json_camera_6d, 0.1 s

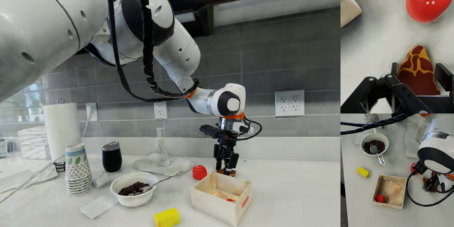R 207 232 703, -13 99 6, -23 -9 97, 54. Camera 333, -7 -99 -11
{"arm": {"position": [0.207, 0.232, 0.703], "rotation": [-0.964, -0.116, -0.240, -0.230, -0.093, 0.969], "gripper": 0.054}}

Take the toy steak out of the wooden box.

{"arm": {"position": [0.206, 0.236, 0.701], "rotation": [-0.963, -0.120, -0.240, -0.230, -0.091, 0.969], "gripper": 0.019}}
